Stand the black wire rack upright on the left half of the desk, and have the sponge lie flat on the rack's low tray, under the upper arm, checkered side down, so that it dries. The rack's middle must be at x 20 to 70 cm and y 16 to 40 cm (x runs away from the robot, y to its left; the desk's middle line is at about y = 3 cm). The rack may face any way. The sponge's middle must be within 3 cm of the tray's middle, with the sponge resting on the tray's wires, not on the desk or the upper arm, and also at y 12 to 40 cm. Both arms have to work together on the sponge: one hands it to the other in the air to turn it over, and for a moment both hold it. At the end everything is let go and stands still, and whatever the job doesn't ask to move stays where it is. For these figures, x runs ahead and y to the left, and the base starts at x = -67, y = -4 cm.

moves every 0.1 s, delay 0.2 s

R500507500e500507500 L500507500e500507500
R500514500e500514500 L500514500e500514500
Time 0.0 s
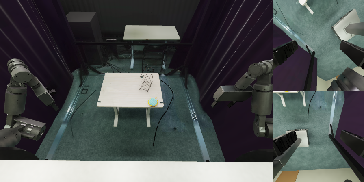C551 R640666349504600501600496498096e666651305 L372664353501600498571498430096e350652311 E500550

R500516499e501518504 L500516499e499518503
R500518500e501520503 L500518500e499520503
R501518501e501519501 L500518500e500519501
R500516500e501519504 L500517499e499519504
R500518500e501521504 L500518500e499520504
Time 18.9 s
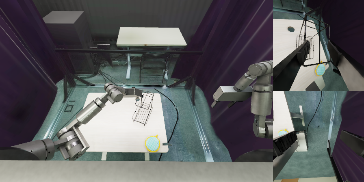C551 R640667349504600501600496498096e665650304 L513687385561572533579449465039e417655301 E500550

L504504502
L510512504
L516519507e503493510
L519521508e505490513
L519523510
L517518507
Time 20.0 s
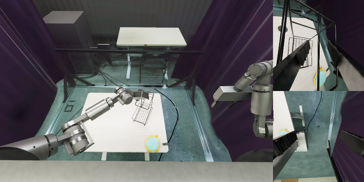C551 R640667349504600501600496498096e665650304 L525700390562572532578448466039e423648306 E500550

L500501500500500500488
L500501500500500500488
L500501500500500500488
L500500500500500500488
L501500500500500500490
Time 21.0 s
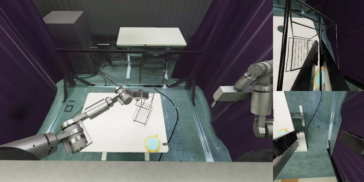C551 R640667349504600501600496498096e665650304 L525700390562572532578449465003e422648308 E500550

L500494500500500500504
L500488500
L500476501
L500466501
L501476501
L501489501e493497509
L500496500e493498508
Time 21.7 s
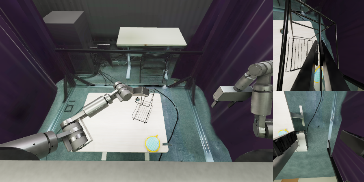C551 R640667349504600501600496498096e665650304 L525689390562572532578449465003e421647310 E500550

hold
hold
hold
R500500500500500500474 L497500500
R500500500500500500474 L495500500
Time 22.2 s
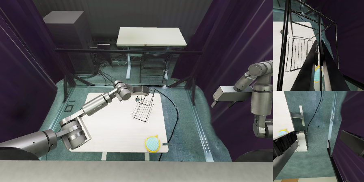C551 R640667349504600501600496498096e666650304 L525687390562572532578449465003e419647312 E500550

R500501500500500500492 L483502501
Re509496500 L470503502
Re511495500 L455505503
R501500500 L443506503
R493505498500497501500 L437506504500499500500
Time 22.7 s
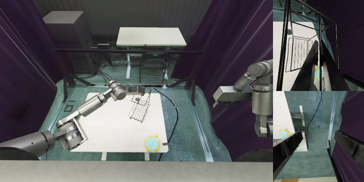C551 R640667349504600501600496498070e667650304 L512688391562572532578448465003e409651311 E500550

R487509496501494501500 L435506504
R474517492502489502500e504505490 L434507503
R462525488502484503500e502509487 L434507504500499500500
R456531484501481503500 L434507504
R449535482502478504500 L434507504
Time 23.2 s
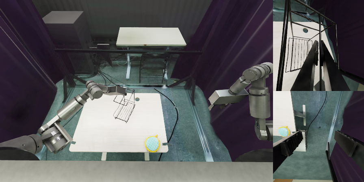C551 R629674347500600505599499515070e666653300 L477691393562572533578448466003e383659307 E500550

R447536481502477505500 L434506504500499500500
R446536481502477505500 L433506504
R446536480502477504500 L436506504
R446536480501477504500 L440506503500499501500
R446536480501478505500 L453508502e476500488
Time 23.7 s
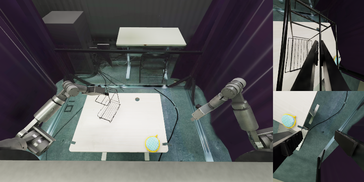C551 R600692339489599509583504556070e659661291 L441693396562572533578448467003e360660302 E500550

R446536479501478505500 L465509502e485501490
R447536478501477504500 L480510501
R447536479502477505500 L491511501
R447536479501478505500 L497509500
R448536478501478504500 L500507500
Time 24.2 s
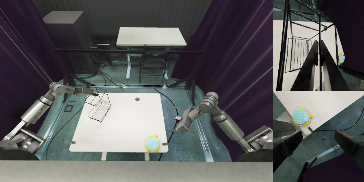C551 R570711331477597508549504587070e649667286 L425698397561572533579448467003e350659298 E500550

R447536478501478504500 L500504500
R447536478501478504500
R450534480501479505500
R454533480500481504500
R465526484500486503500
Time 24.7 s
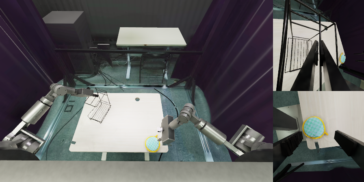C551 R540730323467594501506501600070e636669285 L425700397561572533579448467003e350659297 E500550

R474518488500490503500
R487512491499495501500
R496506494498499500500
R500503497
R502502498
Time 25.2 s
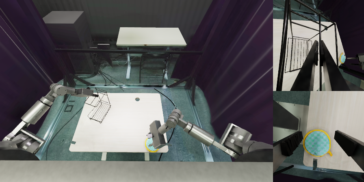C551 R527738319465594497487499599070e627670286 L425700397561572533579448467003e350659297 E500550

R502503497
R502503497
R503503497
R502502499
hold
hold
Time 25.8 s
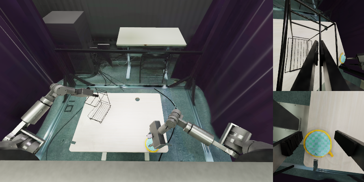C551 R528739318464593496488500599070e626670287 L425700397561572533579448467003e350659297 E500550

hold
R491504498
R481508496
R477521495
R477533495
R488536496
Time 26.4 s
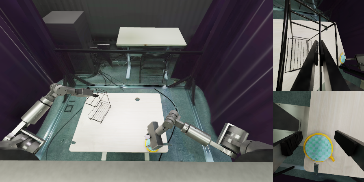C551 R521744317464593496489500599070e622670286 L425700397561572533579448467003e350659297 E500550

R497537498
R500526498
R500513498
R500506499
hold
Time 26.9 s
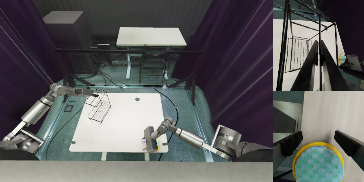C551 R518759316464593496489500599070e615670284 L424700397561572533579448467003e350659297 E500550

hold
hold
R503500501 L500501500500499500540
R506500501 L500501500500499500540
R516501502 L500499499500500500517
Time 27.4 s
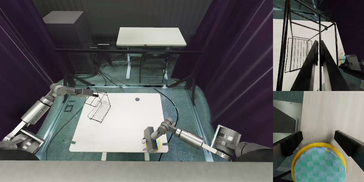C551 R518760316464593496488500599070e617670284 L424700397561572534579449468027e350659297 E500550

R524501504 L498497499
R528501505 L490486494
R530501504 L483476490
R530501504 L481473490
R530501505 L482472490
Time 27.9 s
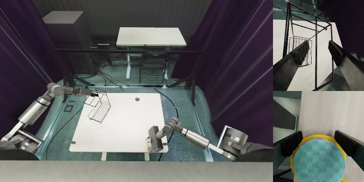C551 R531759318464593496488500599070e626671283 L421694394561572534579448467043e346659296 E500550

R530501505 L495483486503504499500
R530501505 L507494483506508499500
R526501504 L519500472510513499500
R522501503 L529501463513518498500
R513496502 L532502458514520498500
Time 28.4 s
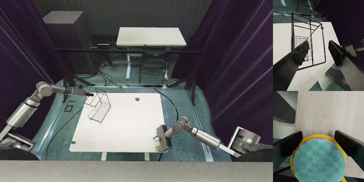C551 R546759320464593496488500599070e639670282 L421685384566567532573451452043e340658290 E500550

R505491501 L533501457515521499500
R503471500499501501500 L533502456514521499500e503508479
R503454500498503502500 L533502456514521498500e505508481
R510467501492510506500 L534503457515521498500
R517482499486517511500 L534506457515521498500
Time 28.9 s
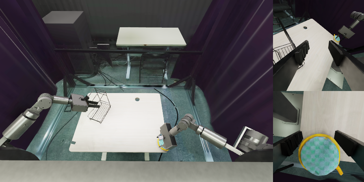C551 R550747320463593495490502600070e647669280 L439685361580557520543469415043e339661279 E500550

R524493497480523514500 L534519457514521498500
R528500497476526516500 L533530458515521498500
R530501497476527516500 L527538465512517499522
R530501496476528516500 L522544471509513499522
R529502496476528516500 L513538483505507499505e514508490
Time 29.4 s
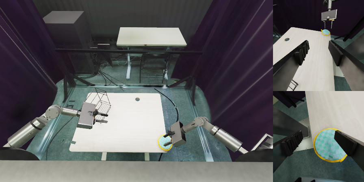C551 R561741318433573485527542587070e660668269 L457697338586551502505495400061e342664273 E500550

R529502496476527516500 L505531493501502500500
R529502496475527517500 L502518498
R528503496475527516500 L500508499
R527509497476527516500 L500503500
R526517496476527516500
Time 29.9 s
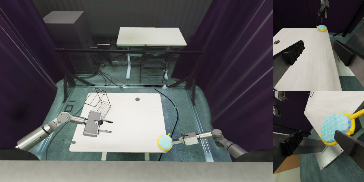C551 R577741317409541501539585536070e662668252 L460711334587550498498500400066e346666270 E500550

R518523498481522513500
R512527499486516510500
R505522501492509506500
R499516501497503502500
R499508501
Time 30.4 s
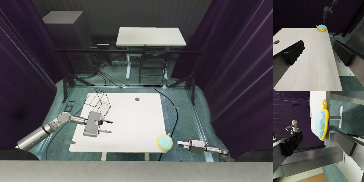C551 R586753315406524525524597495070e653670248 L460711334587550498498500400066e346666270 E500550

R499502501
hold
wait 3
R498501501
R495501502
R485501503
